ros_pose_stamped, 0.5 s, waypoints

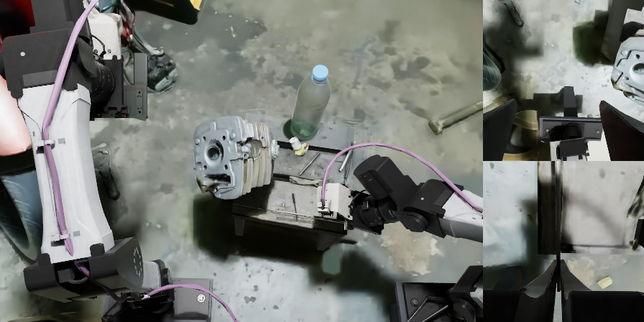R 168 -102 30, 11 45 -88, 99 -12 7, 3. L 276 356 302, 45 0 -89, 2 -100 0, 87. Camera -71 132 872, 41 1 -91, 2 -100 0
right_pose: {position: {x: 0.1677, y: -0.1023, z: 0.0302}, orientation: {x: -0.720, y: -0.651, z: -0.200, w: 0.135}}
right_gripper: {position: 0.0033}
left_pose: {position: {x: 0.2759, y: 0.3559, z: 0.3020}, orientation: {x: 0.973, y: 0.008, z: 0.232, w: 0.001}}
left_gripper: {position: 0.0870}

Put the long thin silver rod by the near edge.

right_pose: {position: {x: 0.1579, y: -0.1108, z: 0.0079}, orientation: {x: -0.724, y: -0.657, z: -0.154, w: 0.142}}
right_gripper: {position: 0.0000}
left_pose: {position: {x: 0.2759, y: 0.3559, z: 0.3021}, orientation: {x: 0.973, y: 0.008, z: 0.232, w: 0.001}}
